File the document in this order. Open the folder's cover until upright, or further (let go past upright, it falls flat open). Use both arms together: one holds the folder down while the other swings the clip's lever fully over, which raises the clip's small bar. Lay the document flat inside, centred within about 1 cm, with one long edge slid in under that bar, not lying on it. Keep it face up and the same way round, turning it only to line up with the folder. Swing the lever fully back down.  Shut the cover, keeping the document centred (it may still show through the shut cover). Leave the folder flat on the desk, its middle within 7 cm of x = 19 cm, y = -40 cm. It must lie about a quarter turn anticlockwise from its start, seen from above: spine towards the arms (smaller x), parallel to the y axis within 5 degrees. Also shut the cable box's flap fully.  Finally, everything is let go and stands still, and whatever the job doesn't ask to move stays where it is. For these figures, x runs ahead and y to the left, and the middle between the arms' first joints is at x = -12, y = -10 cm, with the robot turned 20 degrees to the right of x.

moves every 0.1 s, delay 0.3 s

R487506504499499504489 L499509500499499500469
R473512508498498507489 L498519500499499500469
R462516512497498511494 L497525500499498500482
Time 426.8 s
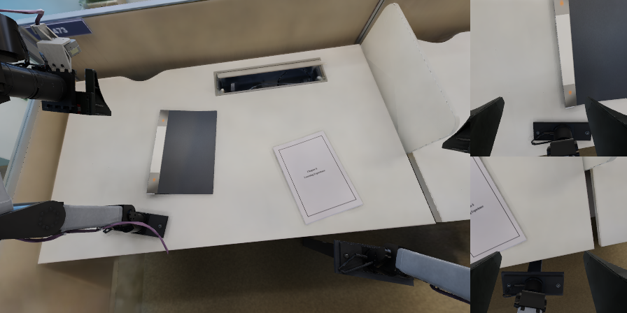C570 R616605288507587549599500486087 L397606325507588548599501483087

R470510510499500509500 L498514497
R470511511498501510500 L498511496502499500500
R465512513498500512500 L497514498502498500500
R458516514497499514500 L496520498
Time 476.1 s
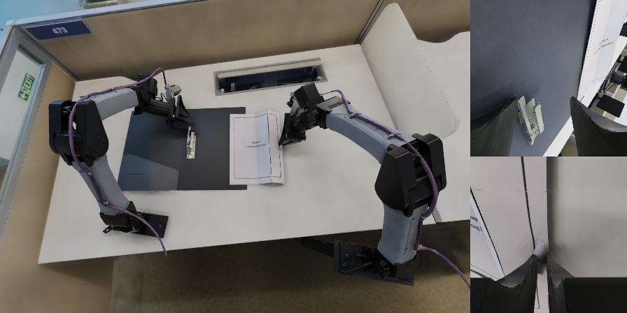C570 R531678325455588514589546498009 L444673347580559502559420494055

R463518503499501482492
R466532500496503486492
R469534502496504490492
R468529503497504497492
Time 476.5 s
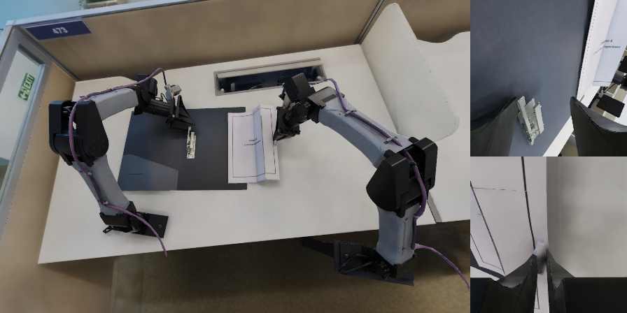C570 R520669326464592516593537502009 L444673347580559502559420494055

R465526503497503502492
R465526499496502505492
R467527496495502505492
R473528494494501504492
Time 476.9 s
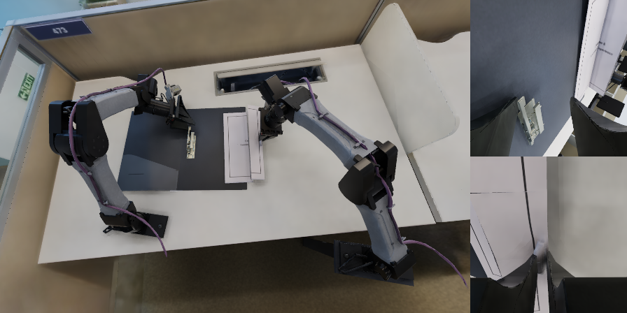C570 R509671328466592518594535501009 L444673347580559502559420494055

R476527493494501504492
R479527493494500504492
R481527493494500503492
R485528493494499501492
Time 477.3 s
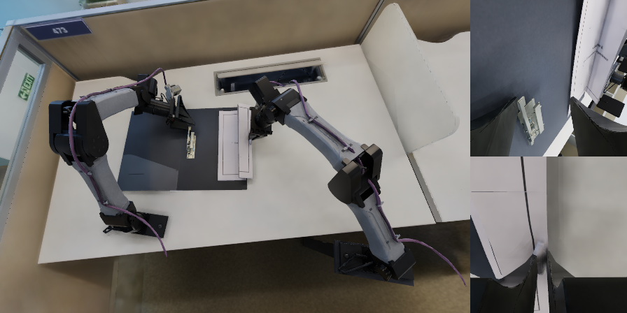C570 R500671329460590519591540499009 L444673347580559502559420494055

R486529493494499500492
R488529493494499500492
R489530492494499500492
R489530491494499500492
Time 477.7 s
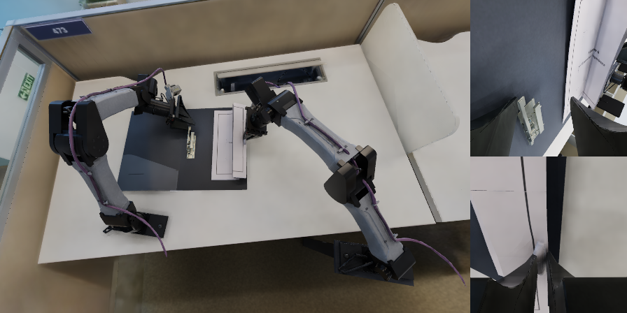C570 R496671330456588520589545499009 L444673347580559502559420494055

R488530492494499500492
R489529492495499499492
R492529492495499498492
R496530492494499498492
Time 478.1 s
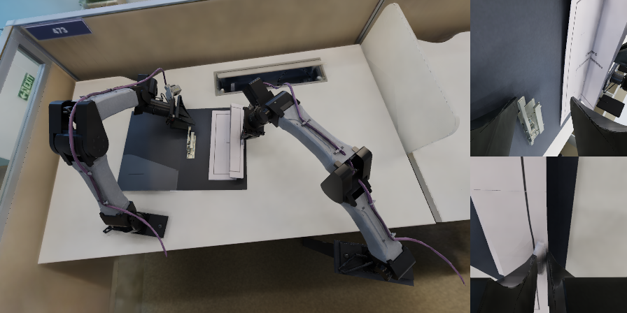C570 R493671330454587519588547499009 L444673347580559502559420494055

R497530492494499497492
R498531492494499497492
R498531492494499497492
R499527492495499497492
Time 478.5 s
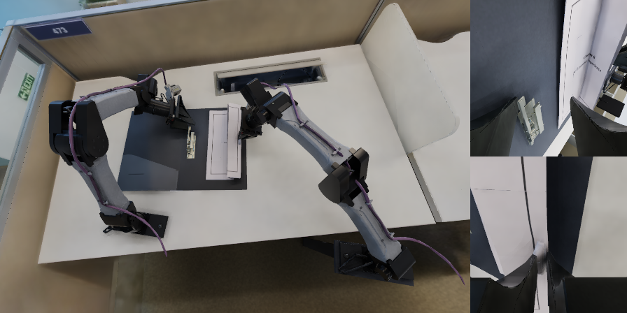C570 R491671330453586520588548499009 L444673347580559502559420494055

R499518494497499498492
R500509497
R501509497
R502509498
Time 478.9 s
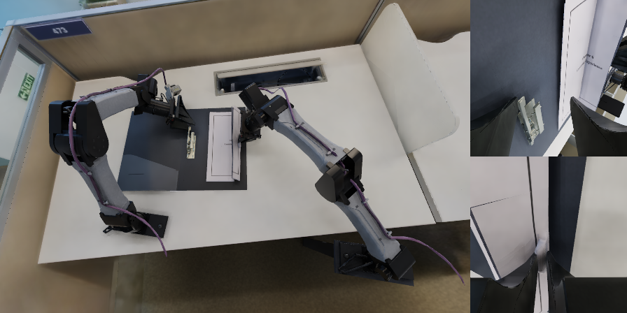C570 R491676328454588516588547497009 L444673347580559502559420494055

R502508498
R503508498
R503507498
R503507498
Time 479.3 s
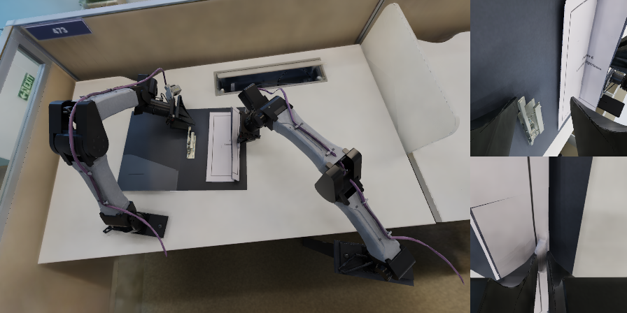C570 R490676328454587516588547498009 L444673347580559502559420494055

R503507498
R503506498
R503505498
R504505499
R508496498499500500492
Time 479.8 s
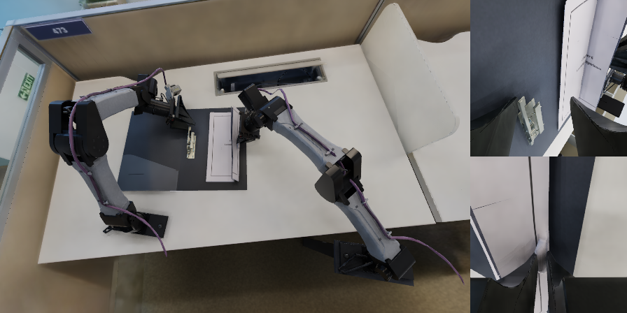C570 R490676328453587516588548498009 L444673347580559502559420494055

R512486496499500502492
R523482497499500499492
R529478500500500497492
R534479504502500494492
R539480506503501492492
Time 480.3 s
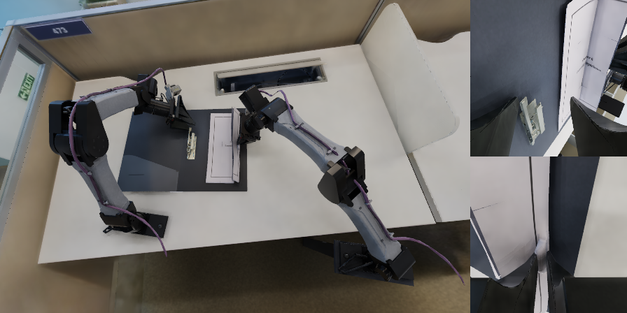C570 R491677325453587513588548498009 L444673347580559502559420494055

R536482508505500490492
R534485509506500488492
R530486514507501490492
R528488518508502491492
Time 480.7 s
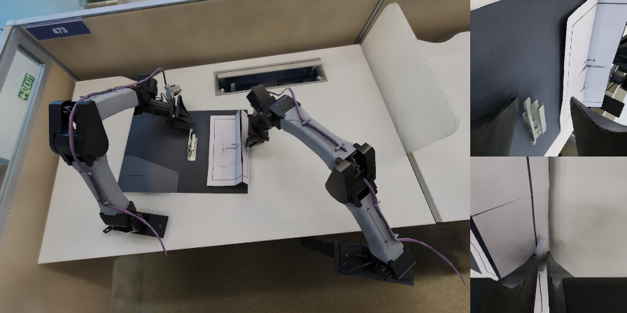C570 R501677322461592507592539497009 L444673347580559502559420494055

R525488520509502492492
R526490520509503491492
R528491520509503490492
R527492520508503490492
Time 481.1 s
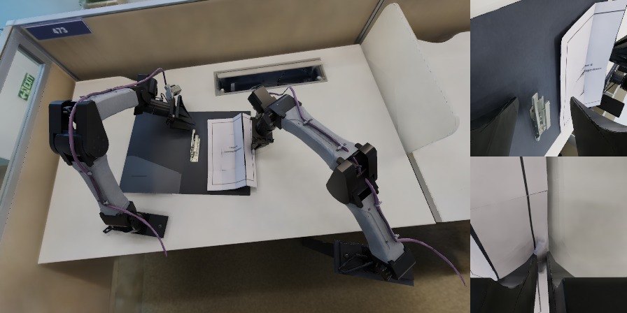C570 R504678321466594506594534499009 L444673347580559502559420494055

R528494520508503489492
R528496521508503490492
R524497522508504491492
R523497521508504492492
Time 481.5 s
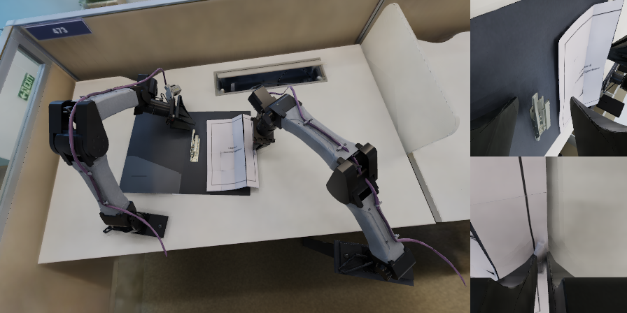C570 R507678321471596506596529500009 L444673347580559502559420494055

R522497521508504493492
R521497520507504493492
R521497519506504494492
R519496520507503494492
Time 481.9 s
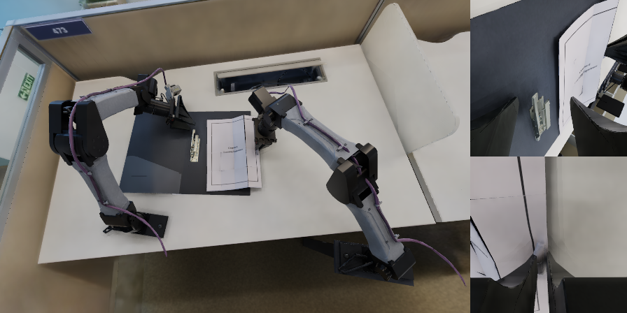C570 R509679321474596507597526500009 L444673347580559502559420494055

R519496519506503495492
R518496519506504495492
R517496518506504496492
R515495517506503496492
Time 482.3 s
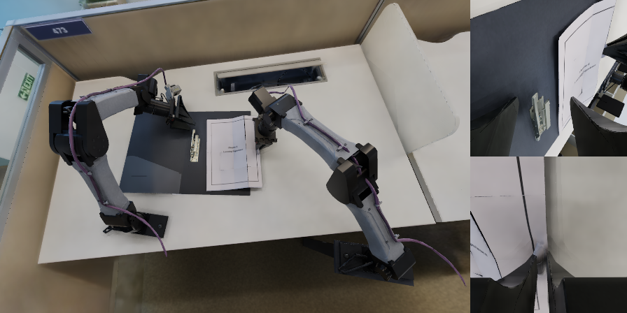C570 R509679321475597508597525500009 L444673347580559502559420494055

R515496515505503496492
R515495516505503496492
R515494516505503496540
R514493517506503496540
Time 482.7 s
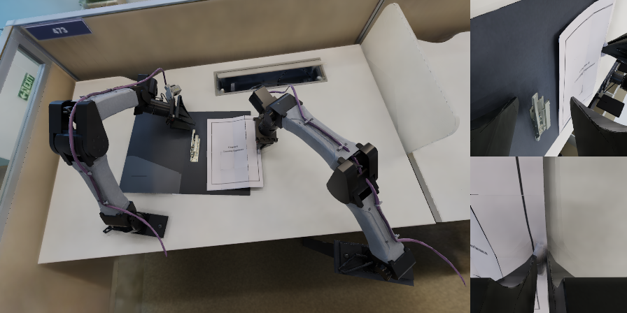C570 R510679322476597509597524500009 L444673347580559502559420494055

R512483513509503494531
R500500500500500500500
R500500500
R498498499
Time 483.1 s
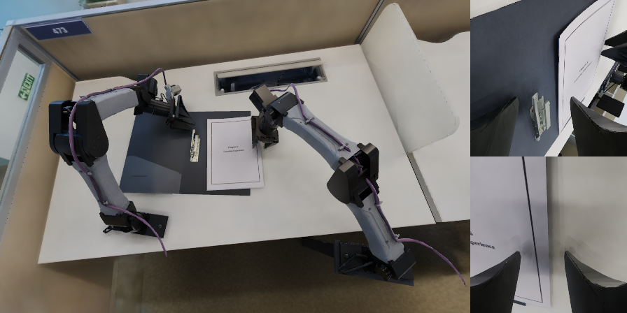C570 R510678323477597510597523500048 L444673347580559502559420494055

R498498499
R498498499
R498498500
R499489499500500500500 L501500496500501500500
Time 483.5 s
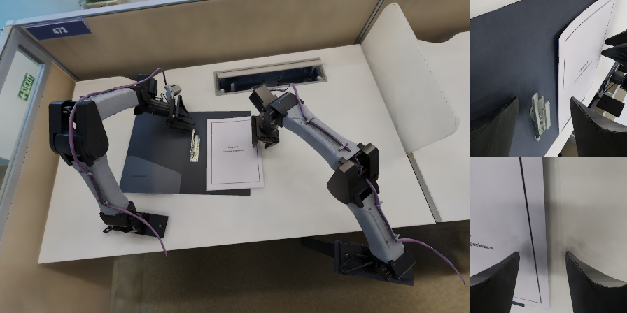C570 R511678322478597510598522500049 L444673347580559502559420494055

R498481499501500500500 L502499493500502500500
R495474504504500501500 L502499490
R493469508506501503500 L503498489501503500500
R490469509507501505500 L503498489501503500500
R489473507511500502500 L506497490502503500500
R490476503514500499500 L508497489501503500500
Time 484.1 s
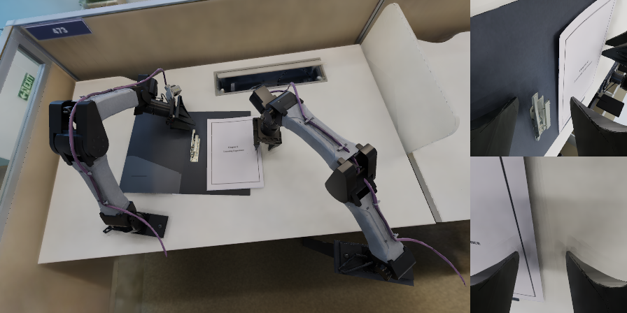C570 R513677321483598507599517500049 L444673346580559502559420495055

R490475500514500499500 L507498490
R491467499516500498500 L508498493
R491467500517501497500 L508498495
R492466502516502498500 L507498495
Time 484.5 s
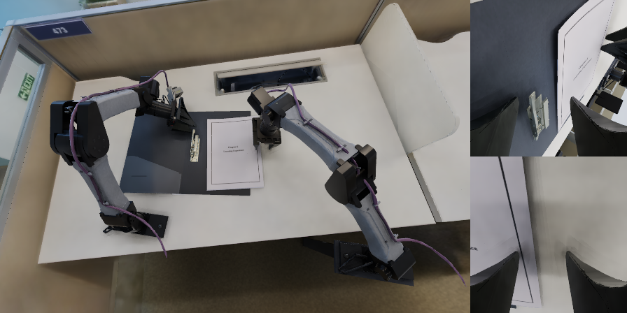C570 R513679321488598513599511502049 L446673344581559499559419495055

R492466502518502497500 L505498495
R492465503520502497500 L502498495
R493466503517502499500 L502498495
R493467504512503502500 L502498495
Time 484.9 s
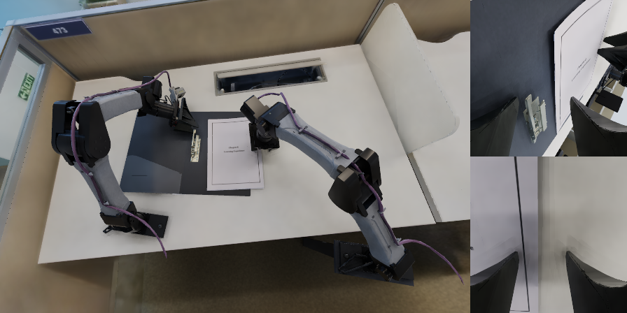C570 R513679319498597526600500506049 L447673344581558499558419494055

R493468505508503505500 L502498495
R492469506507503506500 L502498497
R492469506507503507500 L501498498
R492469505506503507500 L501497499
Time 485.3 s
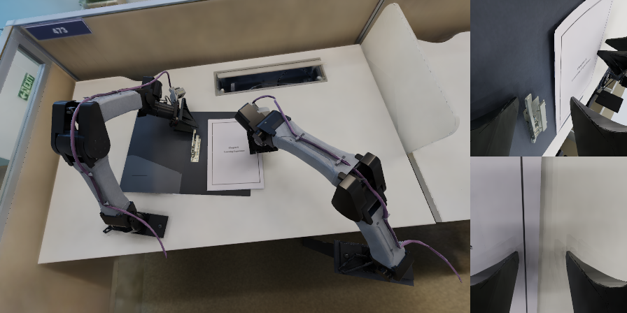C570 R513678318503594533600494507049 L448673343581559499559419494055

R491470505506502507500 L500498500
R492475504505501506500 L500498502
R493484503503500504500 L500498502
R496494501 L500497502
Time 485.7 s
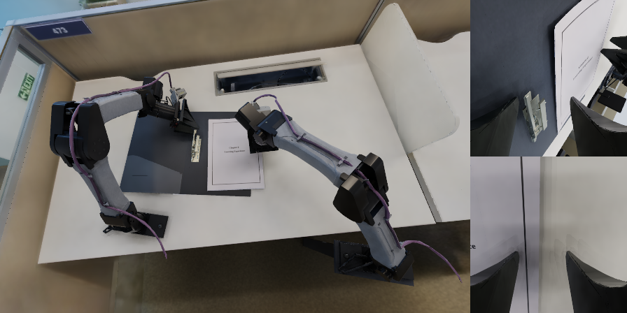C570 R513674319502594535600496504049 L448673342580560499560420493055

R497500500 L500498502
R498500501 L500498502
R498500501 L500498502
R498500501 L500498501
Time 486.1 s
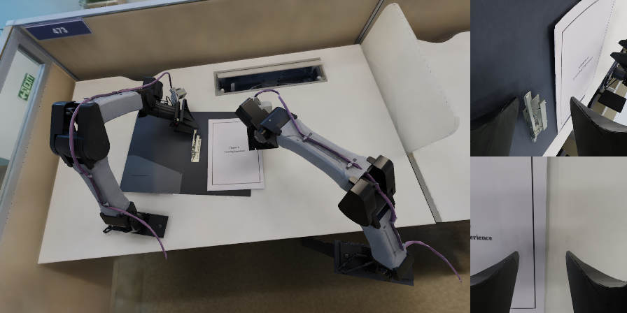C570 R512670320499592538600499504049 L448673342580560499560420493055

L500498501
R499502500 L500498501
R500503499
R500504498
R501505498
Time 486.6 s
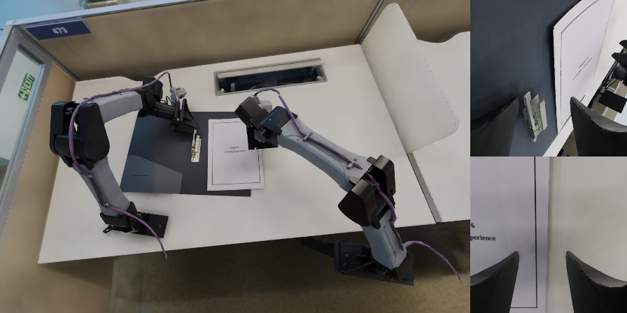C570 R511669320498592539600500504049 L448673343580560500559420493055

R501505498
R501505498
R501505498
R501505498
R501504499
R501504499
R501504499
R501504500
R501504500
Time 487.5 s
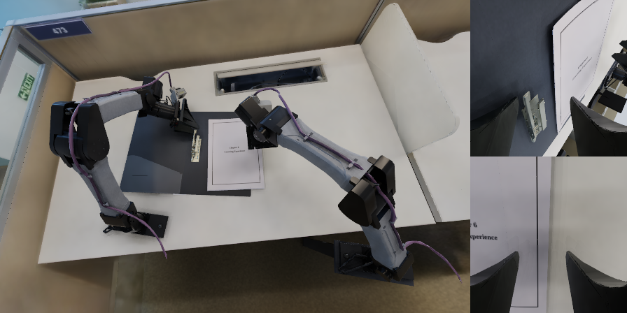C570 R511669320498592539600500504049 L448673343580559499559420493055

R501515498499501499500 L499499500
R502524496 L498498500501501500500
R503524495499501498500 L498498500
R504523494499501497500 L501498500
R502518497 L504498499
R503518497 L504498500
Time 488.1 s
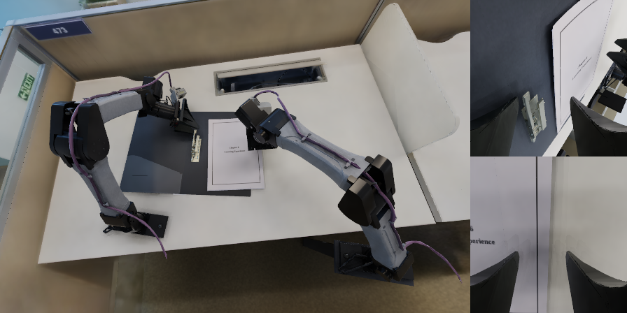C570 R512674319499593538600499504049 L448673343581559499559420493055

R504515497 L504499500
R504512498 L504499500
R505515497 L504499499
R505517497500502498500 L503499499
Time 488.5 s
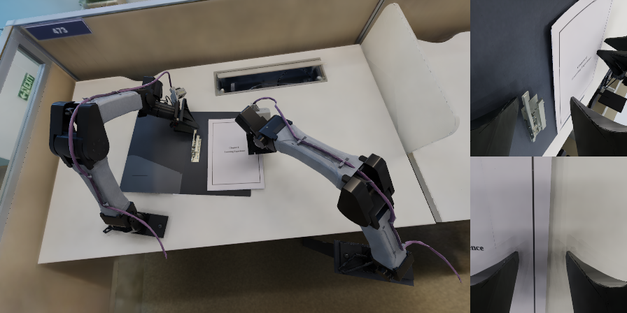C570 R511678319499593538600499505049 L448673343581559500559420492055

R506520496499502497500 L503499500
R506523496499502497500 L502500499
R507523495499502497500
R507523495498502497500
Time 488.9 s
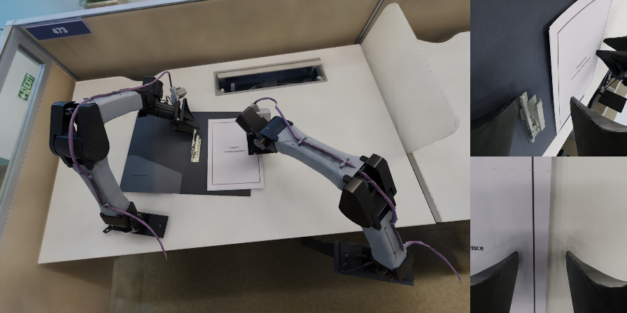C570 R511678319497592539600501505049 L449673343581559499559420492055

R508523494498502496500
R507523494498502496500
R508523494497502496500
R508523494497502496500
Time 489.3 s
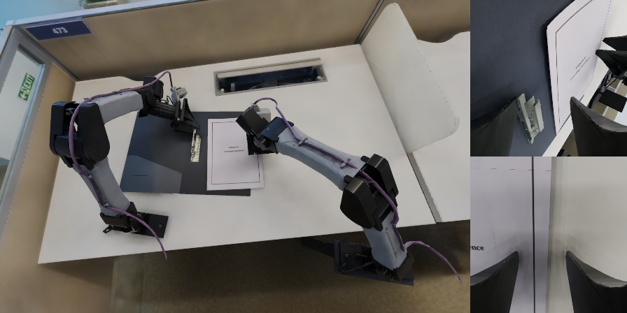C570 R511679319497592540600502505049 L449673343581559499559420492055

R507523494497502496500
R507523494497502496500
R507523494497502496500
R507523494497502496460
R507522494498502496460
R512523495497502494468
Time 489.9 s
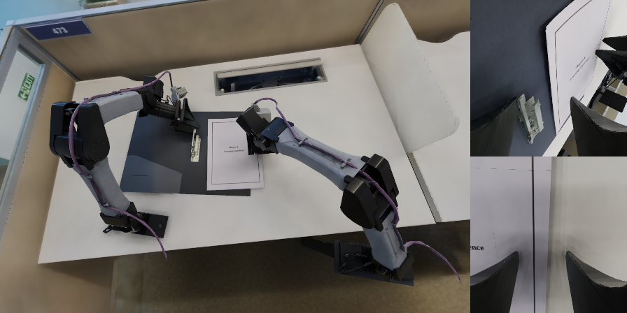C570 R511679319496592540600502505049 L449672343581559499559420492055

R512523494496502494489
R510523494496502495492
R510523494496502495492
R510522494496502495492
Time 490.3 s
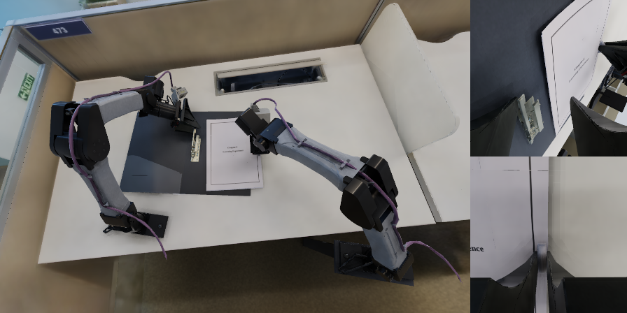C570 R510679319496591541600502504009 L449672343581559499559420491055

R510522494496502495492
R510522494496502495492
R510522494496502495492
R510522494496502495492
R510522494496502495492
R510522494496501496492
R510522494496501495492
R510522494496501495492
R506509496498501497492
R502495499499500499492
R500496499499504500492
R497497500500508502492
R488498502501509504492
R482498502501508504492
R479499503502505504492
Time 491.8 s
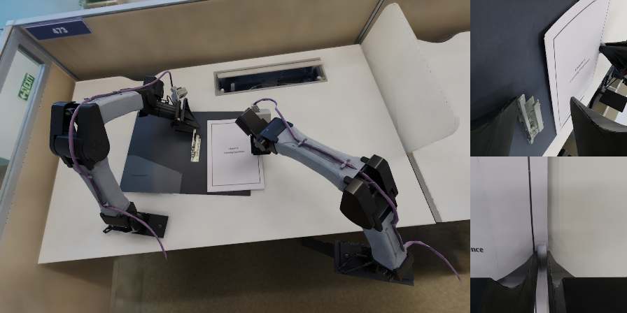C570 R511678318498592540600501502009 L449672343581559499559420491055

R479499503502504504492
R482500503502503503492
R487500502501502502492
R489501501
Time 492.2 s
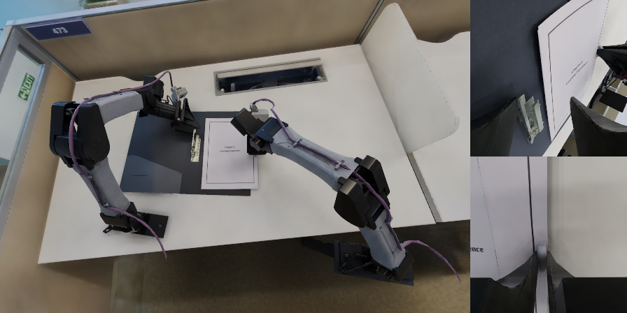C570 R506678319497592540600504497009 L449672343580559499559420491055

R489501501501502502492
R487502501501502502492
R487502501
R487503501501501502492
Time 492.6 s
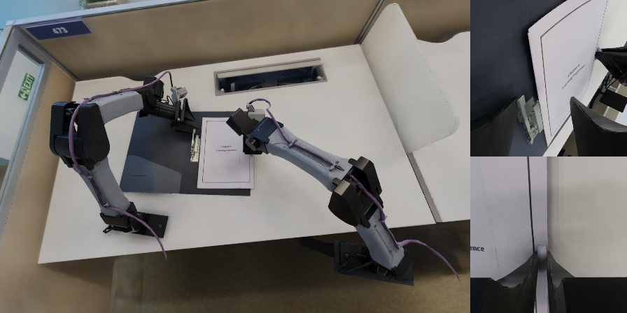C570 R503678319496591540600506497009 L449673342580560499559420491055

R490503500
R492503499
R493503500
R493503500
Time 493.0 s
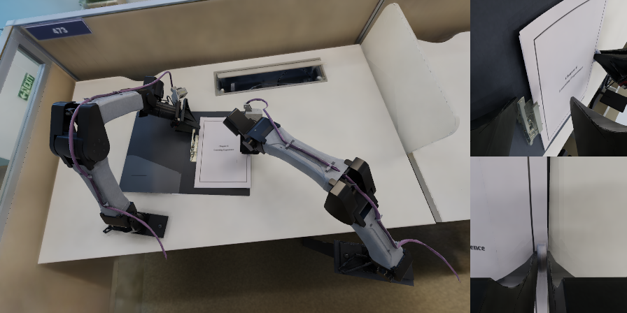C570 R500678319496591541600506496009 L449673342580560499559420491055

R494503500
R494503500
R495503500
R496503500
R497503499
R499503499
R499503499
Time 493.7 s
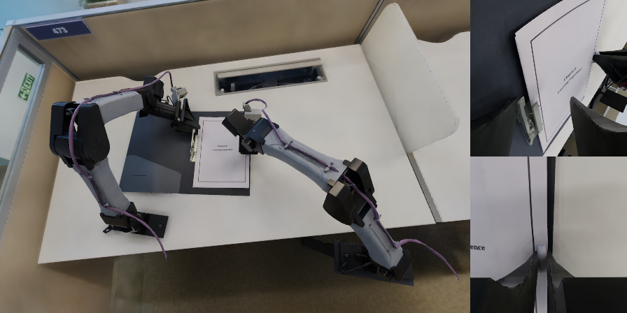C570 R499678320495591542600507496009 L449673342580560499559420491055

R499502499
R500502499
R500502499
R501502499
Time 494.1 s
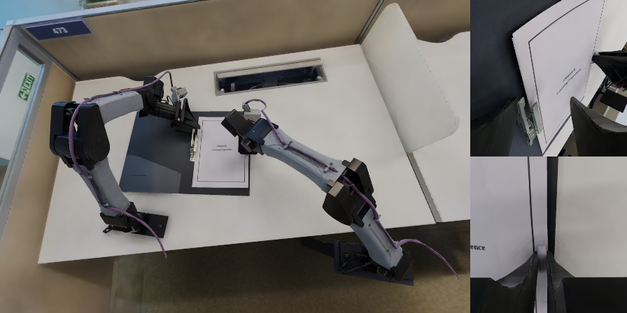C570 R499678320495591542600508496009 L449673342580560499559420491055

R501502499
R502495499
R503488499
R499489500
R496489501
R495490502
R495491502500501501492
R498494502
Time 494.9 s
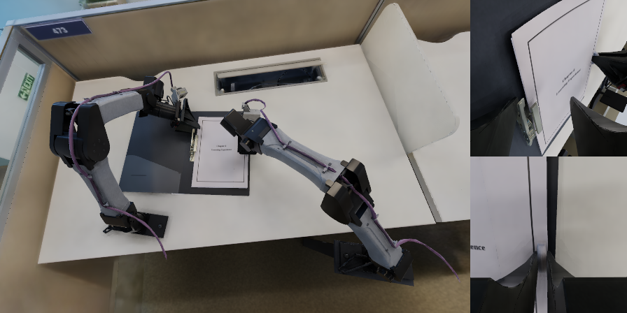C570 R498678319496591541600507495009 L449673342580560499559420491055

R500497502
R501497502
R501497502
R503497501
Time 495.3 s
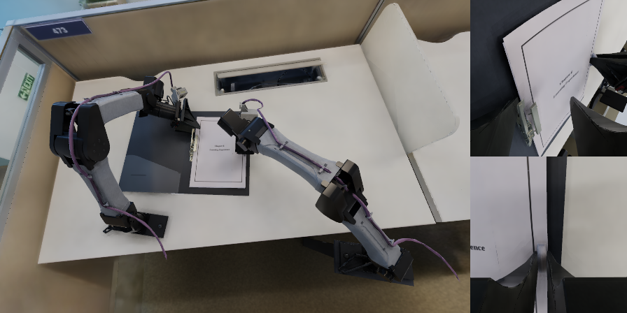C570 R496678320496591540600507495009 L449673342580559499559420491055

R503497501
R503497501
R503497501
R503497500
R503497500
R503497500
R503497500 L497500502
R503497500 L493500502
R503497500 L495497503
R503497500 L498494506
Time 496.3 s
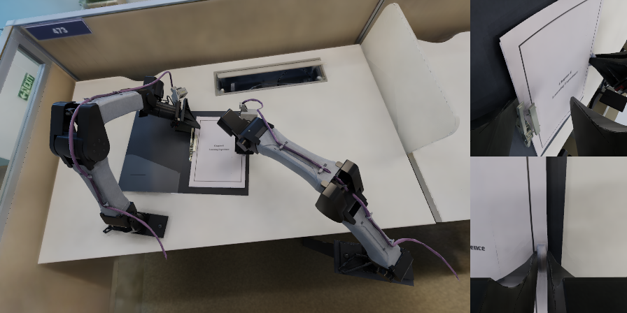C570 R496678320495591541600508494009 L449672342581559499559420491055

R503497500 L501489507
R503497500 L504484508
R503497500 L507480505
R503497500 L509477503
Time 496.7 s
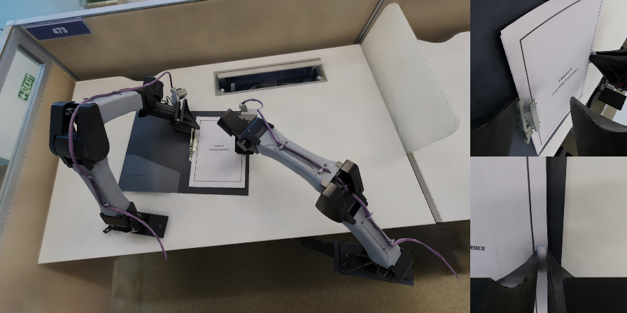C570 R496678320495591541600508494009 L449672342580559498559420493055

R503497500 L508473495
R503497500 L508472486
R503497500 L506477474
R503497501 L504485466
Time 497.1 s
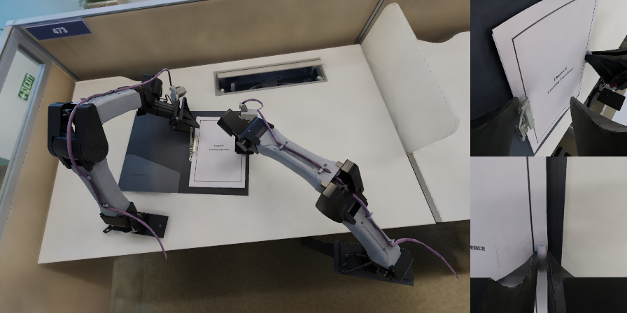C570 R496678320495591541600508494009 L450668342581559499559420492055

R503497500 L502493462
R503497500 L500497461
R503497500 L499502461
R503497500 L498506463
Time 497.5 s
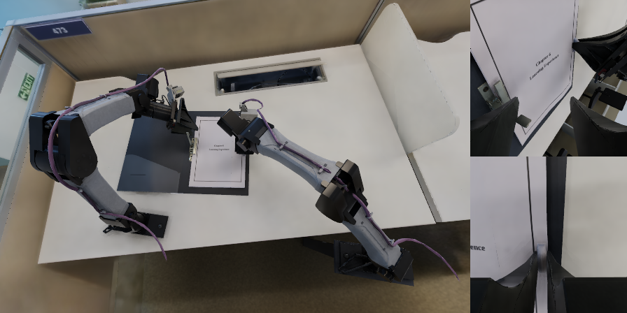C570 R496678320495591541600508494009 L450661332581559500558419490055

R503497500 L498513470
R503497500 L498517476
R503497500 L498522481
R503497500 L497525483497500502500
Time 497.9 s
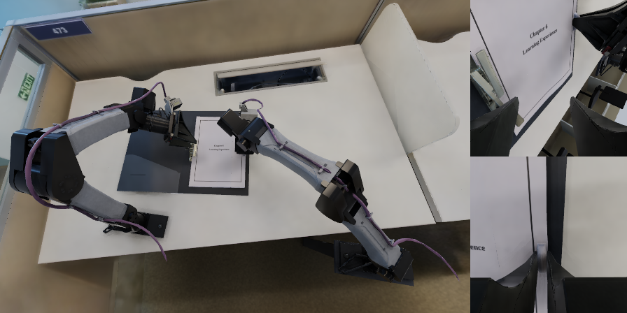C570 R496678320495591541600508494009 L449662320581558500558419490055

R503497500 L498518488
R503497500 L498513493
R503497500 L497512496
R503497500 L497500498500499507500
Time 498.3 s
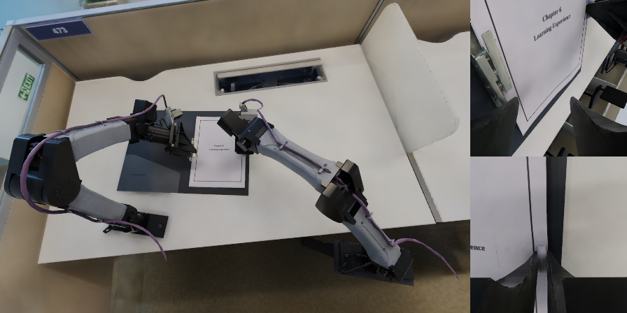C570 R496678320495591541600508494009 L448669314581558500558419491055

R503497500 L497488500500499513500
R503497500 L496484501501498520500
R503497500 L497483509506498524500
R503497500 L496491511506497519500
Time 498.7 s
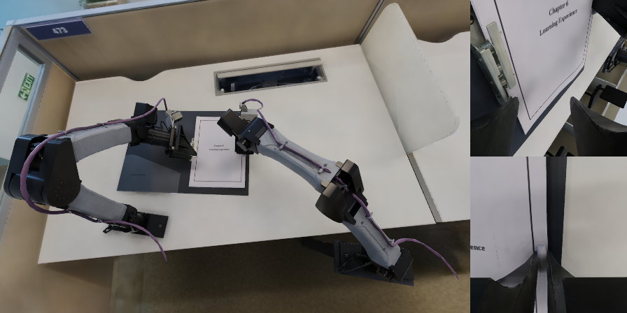C570 R496678320495591541600508494009 L447669311578562497562422494055

R503497500 L495499511504497513500
R503497500 L495502509502497508500
R503497500 L497501507501498505500
R503497500 L499499507501498504500
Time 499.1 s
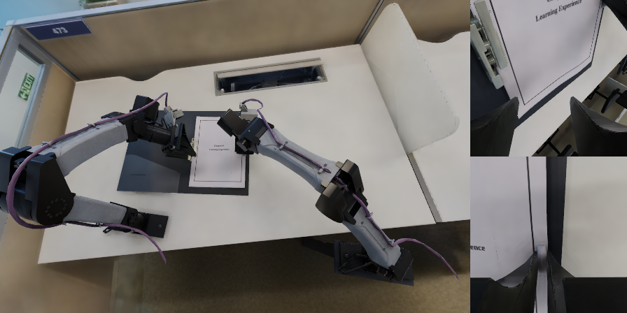C570 R496678320495591541600508494009 L447665311567574500574433491055

R503497500 L499499507501499503500
R503497500 L500499505
R503497500 L500500503
R503497500
